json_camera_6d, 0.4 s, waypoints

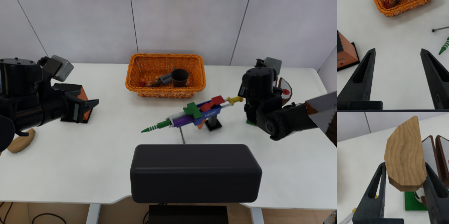R 278 -90 698, 33 -49 80, 93 29 -21, 41. L -206 -35 567, 37 -25 90, 89 36 -27, 58. Camera 694, 0 -59 -80
{"right": {"position": [0.278, -0.090, 0.698], "rotation": [0.131, -0.821, -0.556, 0.934, 0.290, -0.208], "gripper": 0.041}, "left": {"position": [-0.206, -0.035, 0.567], "rotation": [0.255, -0.900, -0.354, 0.894, 0.358, -0.268], "gripper": 0.058}}

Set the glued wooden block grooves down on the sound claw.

{"right": {"position": [0.286, -0.090, 0.701], "rotation": [0.136, -0.819, -0.558, 0.936, 0.291, -0.197], "gripper": 0.026}, "left": {"position": [-0.206, -0.035, 0.569], "rotation": [0.253, -0.903, -0.348, 0.897, 0.354, -0.266], "gripper": 0.058}}
